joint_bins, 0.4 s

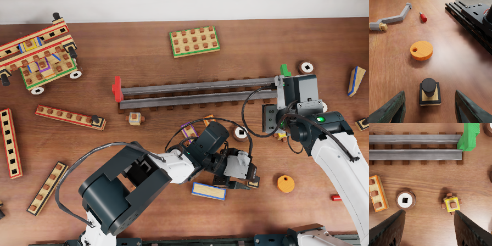R joints 8 77 56 -40 4 5, 326 -211 160, 48 2 -88, 3 -100 0, 57. L joints -48 116 50 19 48 40, 185 -146 55, -24 -84 -49, -96 29 -3, 57. Camera 31 29 898, 35 0 -94, -3 -100 -1

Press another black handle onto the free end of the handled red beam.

128 128 128 128 128 128 154 124 134 130 137 125 122 156
